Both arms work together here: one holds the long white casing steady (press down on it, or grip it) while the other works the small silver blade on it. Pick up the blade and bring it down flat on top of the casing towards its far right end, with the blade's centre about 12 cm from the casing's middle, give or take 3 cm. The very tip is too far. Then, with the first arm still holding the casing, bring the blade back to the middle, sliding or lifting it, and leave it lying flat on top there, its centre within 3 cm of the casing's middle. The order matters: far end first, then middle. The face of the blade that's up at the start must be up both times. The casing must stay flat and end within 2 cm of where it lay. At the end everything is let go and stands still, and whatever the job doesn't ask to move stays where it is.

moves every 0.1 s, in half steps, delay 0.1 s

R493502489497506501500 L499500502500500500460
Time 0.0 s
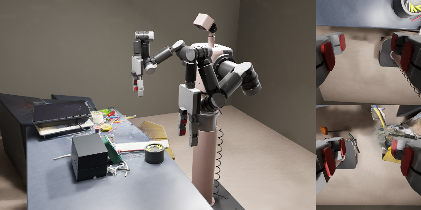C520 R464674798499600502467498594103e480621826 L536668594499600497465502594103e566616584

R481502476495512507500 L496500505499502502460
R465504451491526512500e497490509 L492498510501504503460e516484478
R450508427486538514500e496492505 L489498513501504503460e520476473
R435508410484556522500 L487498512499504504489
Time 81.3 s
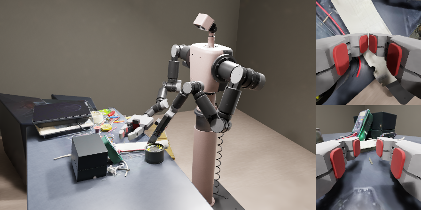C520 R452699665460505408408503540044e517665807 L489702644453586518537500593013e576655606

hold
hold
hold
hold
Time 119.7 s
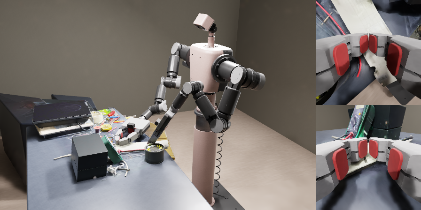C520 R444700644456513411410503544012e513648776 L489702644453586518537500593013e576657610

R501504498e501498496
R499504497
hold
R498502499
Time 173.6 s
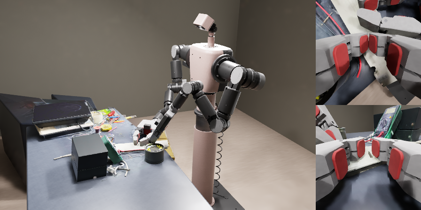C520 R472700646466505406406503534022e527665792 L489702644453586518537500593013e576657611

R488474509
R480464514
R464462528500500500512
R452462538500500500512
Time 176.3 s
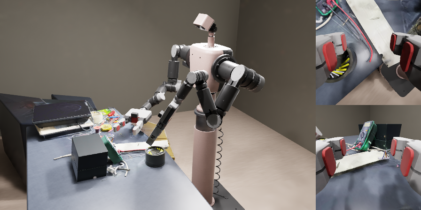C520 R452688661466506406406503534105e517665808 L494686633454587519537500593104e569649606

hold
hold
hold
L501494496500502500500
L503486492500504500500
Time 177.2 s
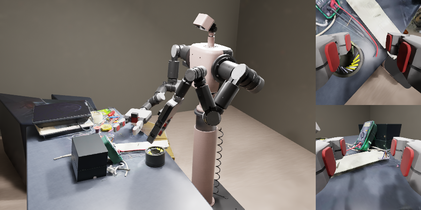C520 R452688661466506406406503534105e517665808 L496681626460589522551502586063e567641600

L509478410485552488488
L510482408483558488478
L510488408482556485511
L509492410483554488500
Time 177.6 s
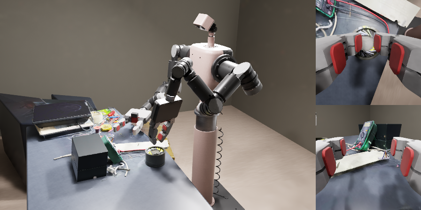C520 R452688661466506406406503534105e517665808 L498678608479595524583504556032e564621589

L511508410485546488500
L510520412487536489500
L507546439492524493500
L505566463495514496500
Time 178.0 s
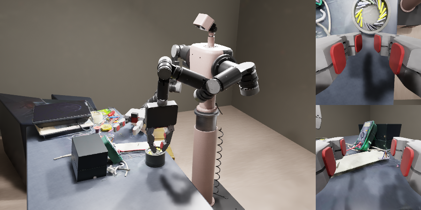C520 R452688661466506406406503534105e517665808 L500683588494598518597502524032e559603589

L505574485497508497500
L503568497
L504554501
L503542503
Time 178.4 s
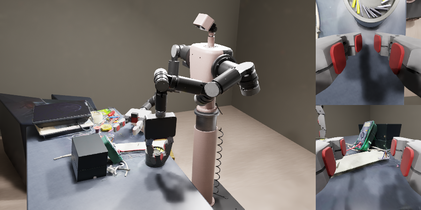C520 R452688661466506406406503534105e517665808 L501695587496598517598501520032e559606590

L501530503
L501522503
L502512501
L501504498
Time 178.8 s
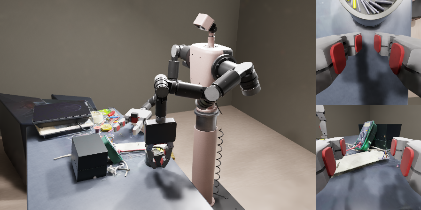C520 R452688661466506406406503534105e517665808 L501701587496598517598500520032e560611590

L500502500
hold
hold
hold
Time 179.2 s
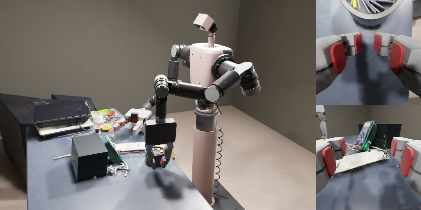C520 R452688661466506406406503534105e517665808 L501702587496598517598501520032e560611590

hold
L498500506
L497500514
L498500516
L500500513
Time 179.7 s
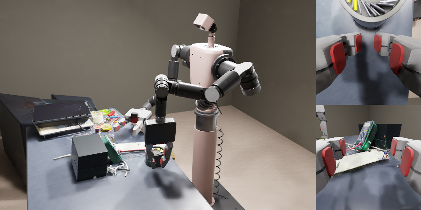C520 R452688661466506406406503534105e517665808 L500702588496599517598501521032e560612590

L498500512
L497500514
L498500516
L497502520
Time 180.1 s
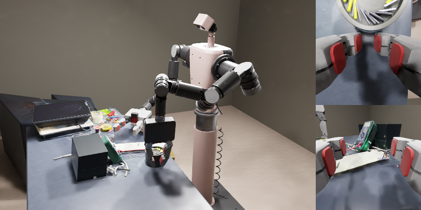C520 R452688661466506406406503534105e517665808 L500701591496599517598501521032e560614590

L497502520
L498500523
L497500520
L496500518
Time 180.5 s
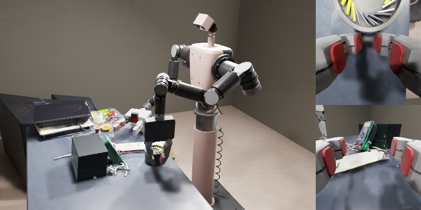C520 R452688661466506406406503534105e517665808 L500701595496599516598500521032e560616591

L498500510
L499502508
L499502502
L501500496
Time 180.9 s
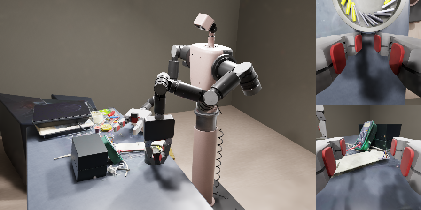C520 R452688661466506406406503534105e517665808 L499701597496599516598501521032e559616591

L503490486
L504480476
L504458472
L504440472e490450505
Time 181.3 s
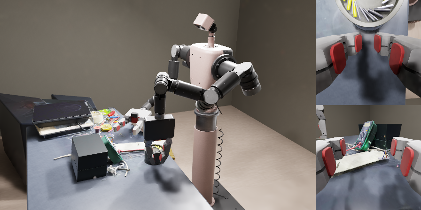C520 R452688661466506406406503534105e517665808 L500697594496599517598500520032e559612591

L500432481e488446509
L497430490
L498438493500500500532
L499448497500500500532
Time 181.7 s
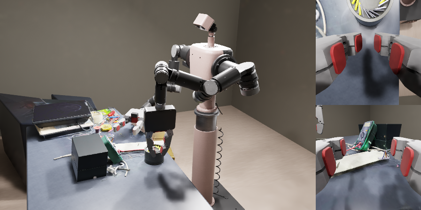C520 R452688661466506406406503534105e517665808 L500685590496598517598500521042e557603592

L498464499500500500540
L497478501500500500540
L497490501503500499523
L497498501503500499506
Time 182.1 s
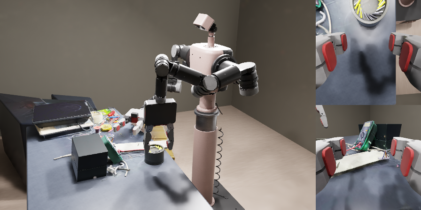C520 R452688661466506406406503534105e517665808 L500678590496599516598501521101e557598593

hold
hold
hold
hold
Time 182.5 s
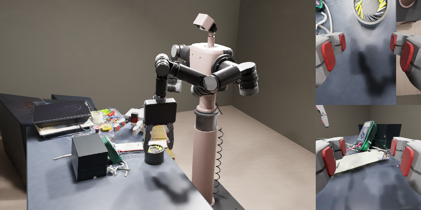C520 R452688661466506406406503534105e517665808 L500678590495598517598501521104e557599593

hold
hold
hold
hold
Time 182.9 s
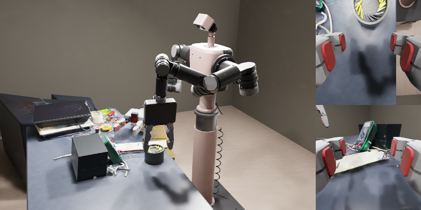C520 R452688661466506406406503534105e517665808 L500678590495598517598501521104e557599593

hold
hold
hold
hold
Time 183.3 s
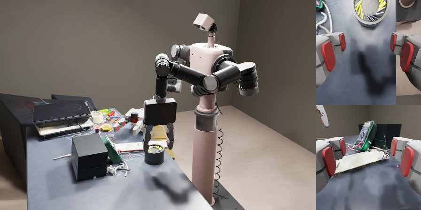C520 R452688661466506406406503534105e517665808 L500678590495598517598501521104e557599593

hold
hold
hold
hold
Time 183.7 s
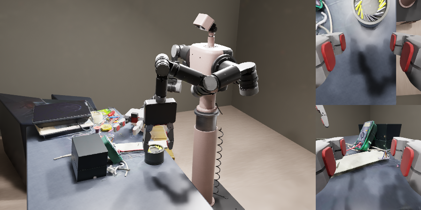C520 R452688661466506406406503534105e517665808 L500678590495598517598501521104e557599593

done
